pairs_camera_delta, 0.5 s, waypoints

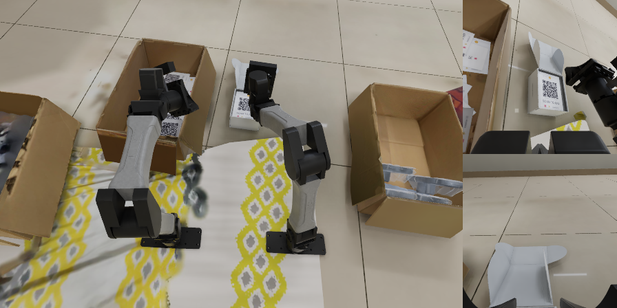R 107 -277 979, 14 -73 67, 99 16 -3, 54. L -116 -151 805, 44 -37 82, 86 -10 -50, 0. Camera 878, 2 -48 -88

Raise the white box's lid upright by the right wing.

R: position x=+21 y=-36 z=+68 rotation rx=+0.6 ry=+3.8 rz=-3.8 grip=+1 | L: position x=+43 y=-27 z=+57 rotation rx=-0.3 ry=-0.3 rz=+0.0
